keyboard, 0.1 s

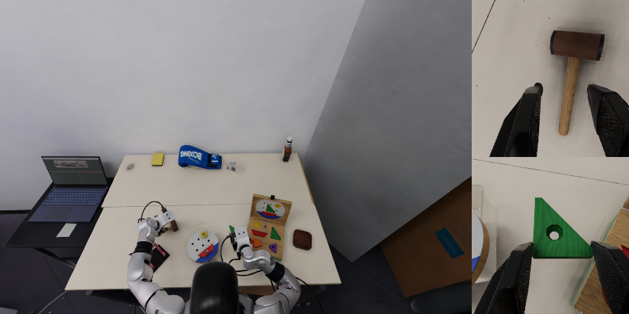R 8 908 370, -27 56 78, 95 3 31, 47. L -351 954 435, 10 90 43, 58 30 -76, 35. Camera 1023, 0 73 69, 100 0 0

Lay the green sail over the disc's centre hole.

R> a16 r3 s2 q3 x45
